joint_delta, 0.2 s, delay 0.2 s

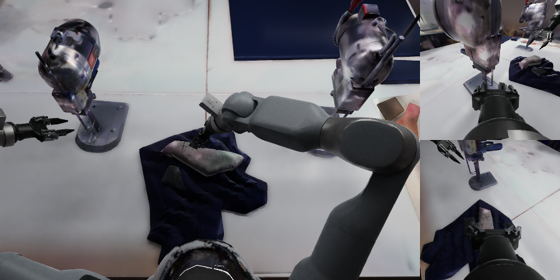R joints -116 -73 71 96 120 -30 -10, 534 25 205, 27 40 -87, 85 -53 2, 94. L joints 130 19 -64 -54 -81 -5 67, 581 489 191, 52 -63 -57, -78 -63 0, 49. Camera 5 0 1101, 49 -2 -87, -1 -100 2

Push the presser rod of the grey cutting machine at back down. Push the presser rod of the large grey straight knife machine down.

R558571429578489563502498 L500500500500500500500499
